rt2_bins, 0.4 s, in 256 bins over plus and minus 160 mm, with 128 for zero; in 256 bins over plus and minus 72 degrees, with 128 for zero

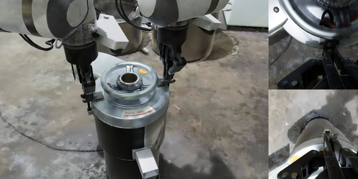R 449 -141 -26, 0 0 -100, -97 -25 -1, 13. L 394 81 -31, 0 0 -100, -97 -24 0, 14. Camera -130 -3 428, 75 -5 -66, -8 -100 -1

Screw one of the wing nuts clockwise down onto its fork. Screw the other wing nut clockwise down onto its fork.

0 128 129 128 128 128 79 221 128 127 128 128 128 79 220
